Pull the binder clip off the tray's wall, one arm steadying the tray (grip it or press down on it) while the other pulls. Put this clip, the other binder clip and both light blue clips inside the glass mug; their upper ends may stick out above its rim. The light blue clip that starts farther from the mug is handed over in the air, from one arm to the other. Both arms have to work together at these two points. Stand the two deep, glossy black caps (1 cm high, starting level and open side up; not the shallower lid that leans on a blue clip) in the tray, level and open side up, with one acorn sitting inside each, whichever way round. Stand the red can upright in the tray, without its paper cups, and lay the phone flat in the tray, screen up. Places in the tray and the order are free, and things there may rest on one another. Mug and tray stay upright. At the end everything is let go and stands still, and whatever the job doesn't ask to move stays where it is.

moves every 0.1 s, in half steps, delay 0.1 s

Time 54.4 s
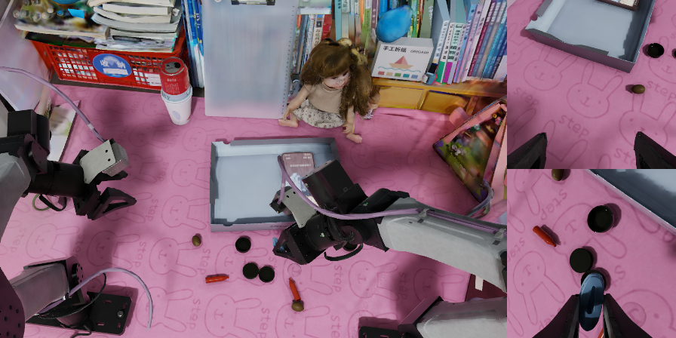C554 R512689341437577510561541567016 L446672363572564527536498407060

R430396550585454583490 L634452468514556424500
R436394547590456576490 L619454471511554433500
R444400539588462566490 L597456477509548441500
R452402536585466559490 L581460478509542449500
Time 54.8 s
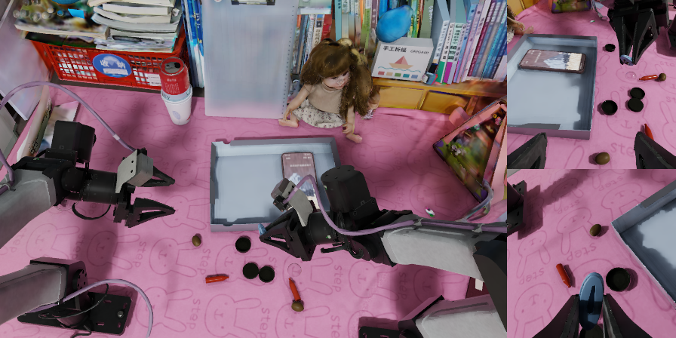C554 R505684347414548515534534588016 L467669358593536506508496400060

R459406528577472552490 L568464481507532460500
R464414525570476546490 L564466482508526466500
R461426520554484534490 L558472485508518476500
R456436517539490525490 L554478485507512482500
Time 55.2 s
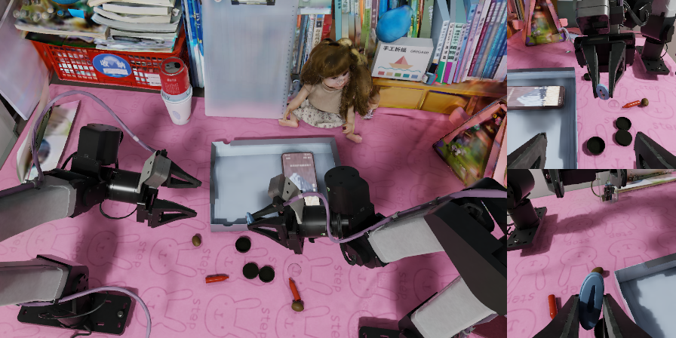C554 R499679351405527514518513597016 L477668355597521491492495400060

R466442515528494519490 L535478493508506488500
R474448515521496516490 L520486498506500491500
R487456519517500513490 L506492501503498495500
R491464516514500509490 L503500495
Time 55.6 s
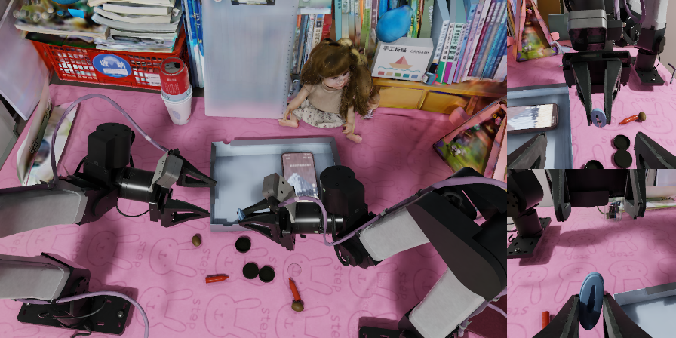C554 R495676351403520512513505599016 L483665354598516488488498401060

R492466514512500510490 L501502496
R492466514512500510490 L501502494
R492466514512500510490 L501502494
R492468514510500508490 L502502491
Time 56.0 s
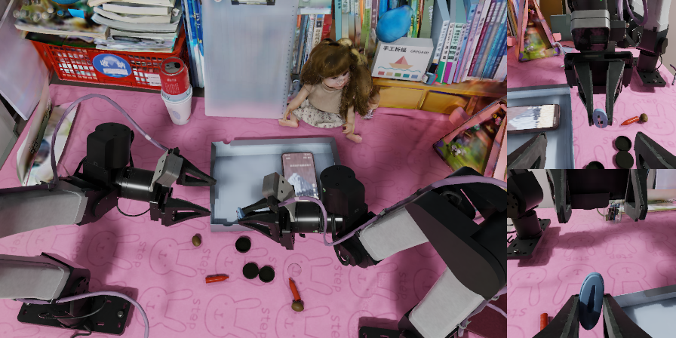C554 R495675351403519512513505599016 L483665355598515489489498401060

R492468512510500508490 L502502491
R492468512510500508490 L503502493
R494468511510500508490 L501502494
R494470511510500508490 L501502494
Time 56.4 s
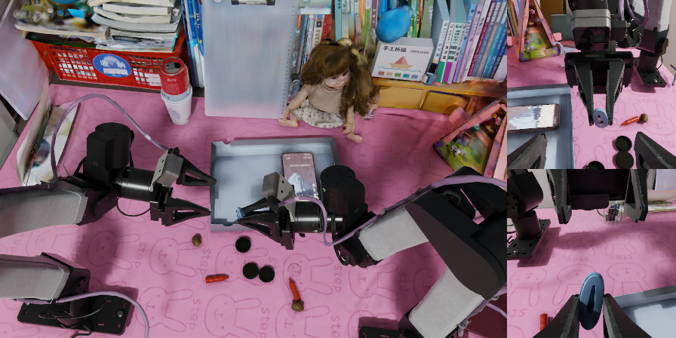C554 R495675351403519512513504599016 L483665355598516489489497401060

R492468512510500508490 L501502494
R492468512510500508490 L500502492
R494468511510500508490 L500502492
R494470511510500508490 L502502491
R494470511510500508490 L502502491
R494468511510500508490 L502502491
R492468512510500508490 L501502494
R492468512510500508490 L501502494
R494468511510500508490 L501502494
R494470511510500508490 L500502492
R492468512510500508490 L500502492
R494468511510500508490 L500504492
R494470511510500508490 L500504492
R492470512510500508490 L500504492
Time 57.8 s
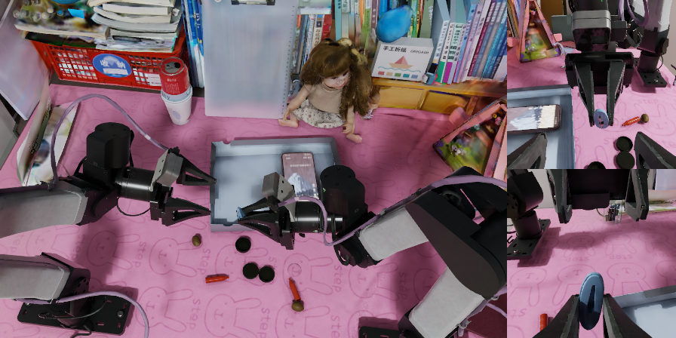C554 R495675351403519512513504599016 L483665355598515489489498401060

R494470511510500508490 L501504494
R494468511510500508490 L501504494
R492468512510500508490 L501504494
R494470511510500508490 L500504492
R492468512510500508490 L500504492
R494468511510500508490 L501504494
R494470511510500508490 L504510491496504499500
R494470511510500508490 L508518488490504500500
R492468512510500508490 L513524485482506501500
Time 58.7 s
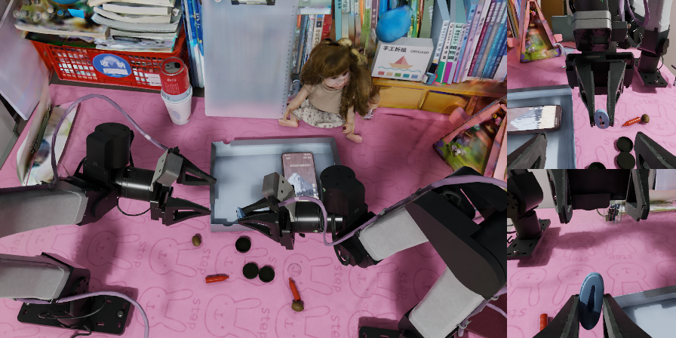C554 R495675351403519512513504599016 L483665355598515489489497401060

R494468511510500508490 L517524482478506500500
R494468511510500508490 L526518485484504499500
R492468512510500508490 L532512486491502498500
R492468512510500508490 L540504486
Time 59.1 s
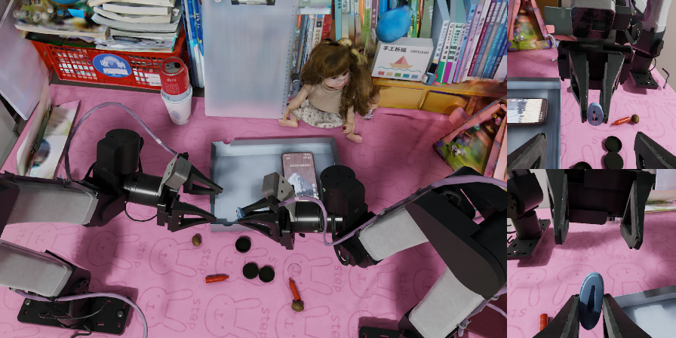C554 R495675351403519512513504599016 L486670353598515484486486402060

R494468511510500508490 L543500492
R494468511510500508490 L542500494
R492468512510500508490 L538500499504496497500
R492470512510500508490 L525496501506496497500
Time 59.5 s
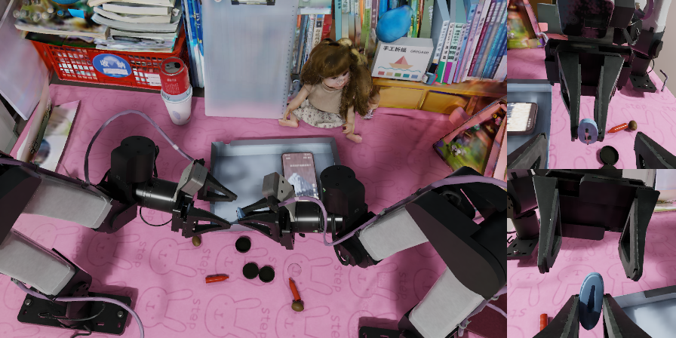C554 R495675351403519512513504599016 L493671351597516482485484402060

R494468511510500508490 L515492505505496495500
R494468511510500508490 L507488507505496495500
R492468512510500508490 L507490503505498495500
R494470511510500508490 L504490501
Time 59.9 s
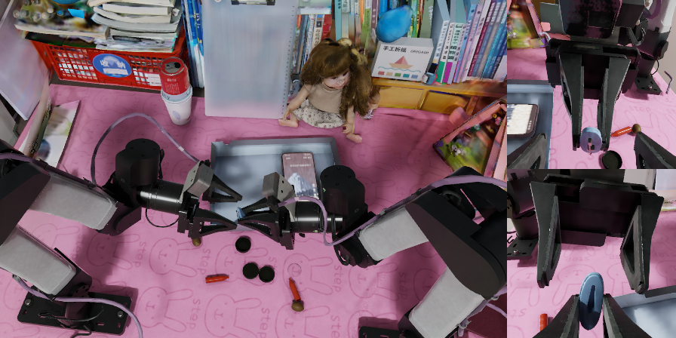C554 R495675351403519512513504599016 L495672351598516484487484402060

R494468511510500508490 L504490499
R492468512510500508490 L504492497
R494470511510500508490 L504492497
R494468511510500508490 L504492497
R494468511510500508490 L504492497
R494470511510500508490 L504492497
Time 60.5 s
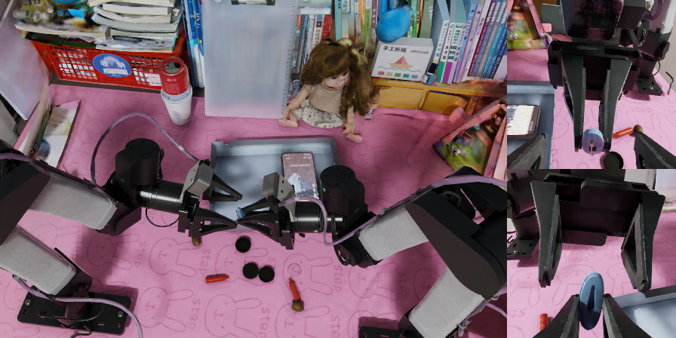C554 R495675351403519512513504599016 L495671351598515485487485402060

R492468512510500508490 L504494497
R494468511510500508490 L502496498
R494468511510500508490
R494468511510500508490
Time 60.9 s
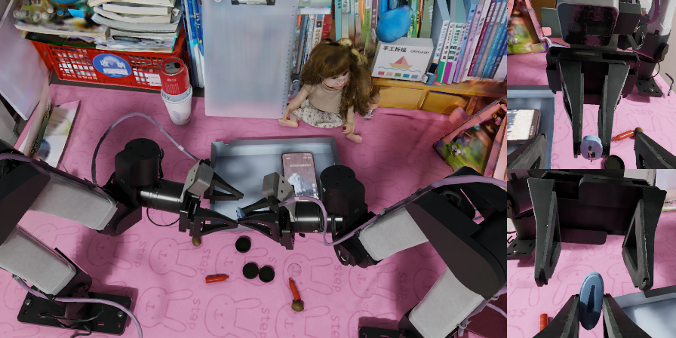C554 R495675351403519512513504599016 L495670351598514485487487402060

R492468512510500508490
R492470512510500508490 L500502500500500500460
R494472511510500508490 L500502500498500500460
R496474509507500507490 L500502498498500500466
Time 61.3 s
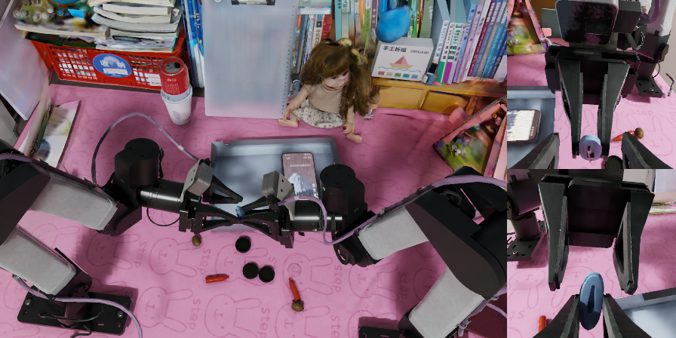C554 R495674352402518512513503599016 L495670351598514485487487402032

R496476509507502507490 L500502498498502500486
R496476509507502507490 L499504496498502500490
R496476511507502507490 L499502496498502500490
R496476511507502507490 L499502496498502500490
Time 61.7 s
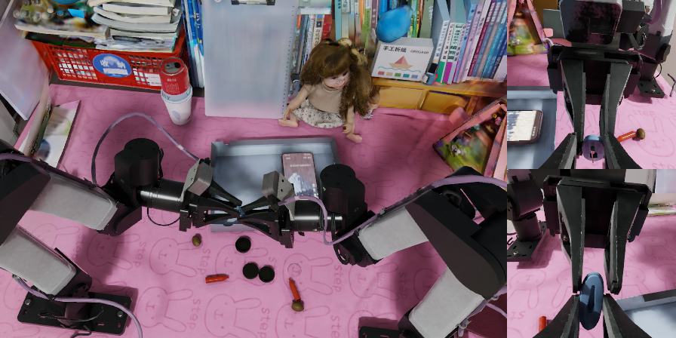C554 R495674351402518512513503599016 L495670351598514486487487402018

R496476509507502507490 L499502496
R496476511507502507490 L499502496
R496476511507502507490 L499502496
R496476509507502507490 L499502496
R496478511507502507490 L499502496
R496478511507502507490 L499502496
R496476509507502507490 L499502496
R496476509507502507490 L499502496
R496476511507502507490 L499502496
R496476511507502507490 L499502496
R499488504505500503490 L499502496498502500514
R502500500500500500490 L499502496498502500511
L500494498504502497508
L503484504511500494500
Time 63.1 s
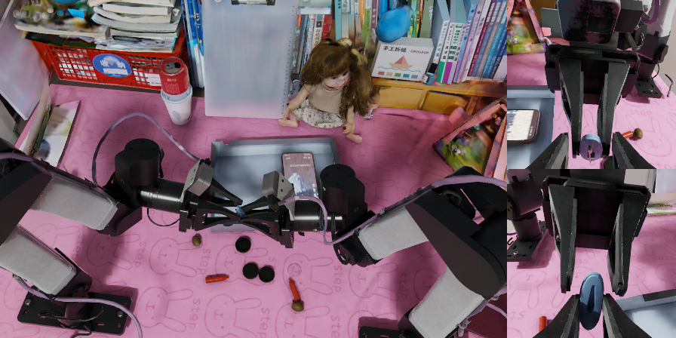C554 R495674351402518512513503599016 L495670351598514484486486402029

L501484506511500494500
L501488506511498494500
L501490506509498496500
L501492506507498497500
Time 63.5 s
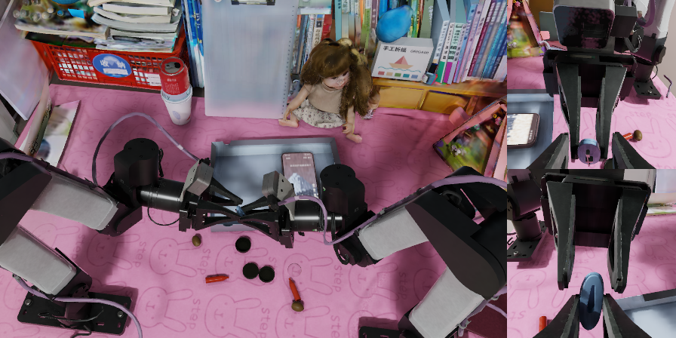C554 R495674351402518512513504599016 L495669351598512484485488402029

L501496506506498499500
L501496506506498499500
L501496506506498499500
L501496504506498499500
L501496504
L501496506
L501496506
L501496504
L501496504
L501496506
L501496506
L501498504502500500478
L498502502500500500478
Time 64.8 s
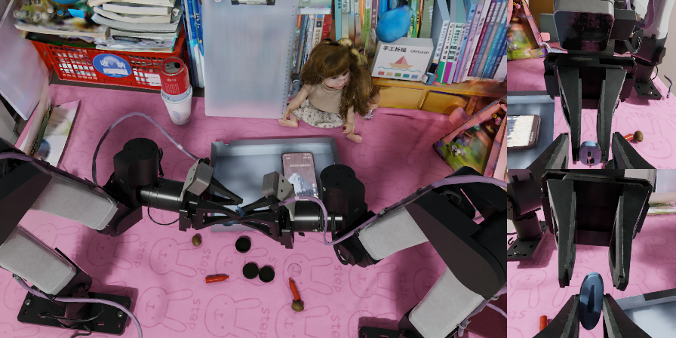C554 R495674351402518512513504599016 L495669351598512484485488402023

L498502502500500500490
L498502500500500500495
L498500500500500500495
L498500500500500500495
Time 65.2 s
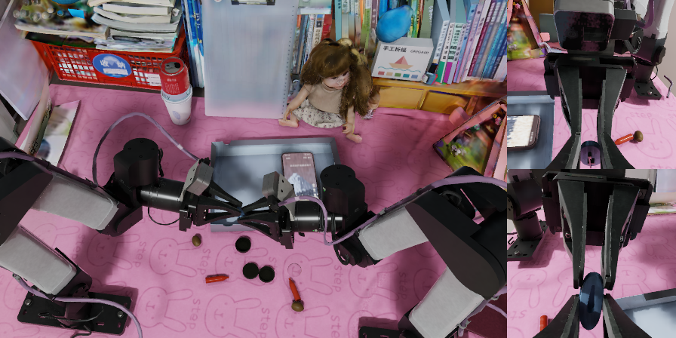C554 R495674351402518512513504599016 L495669351598512484485488402013

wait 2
R500498500500500500520
R500498500500500500520
R500498500500500500515
hold
